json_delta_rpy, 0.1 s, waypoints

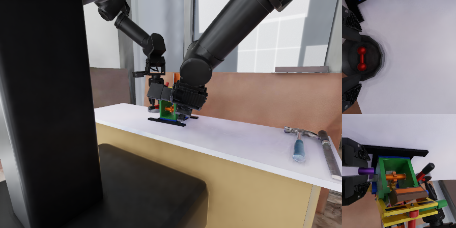R 253 -89 54, 73 52 -44, 51 1 86, 15. L 389 165 24, -1 0 -100, 38 93 0, 65. Camera -368 -459 231, 80 55 -25, 57 -82 0

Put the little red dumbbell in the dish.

{"right": {"position": {"x": 0.3, "y": 0.0, "z": 0.3}, "rotation": {"roll": 0.0, "pitch": 0.5, "yaw": 0.1}, "grip": 0.14}, "left": {"position": {"x": 1.0, "y": -0.3, "z": 2.5}, "rotation": {"roll": 0.0, "pitch": -0.4, "yaw": 0.6}, "grip": 0.80}}
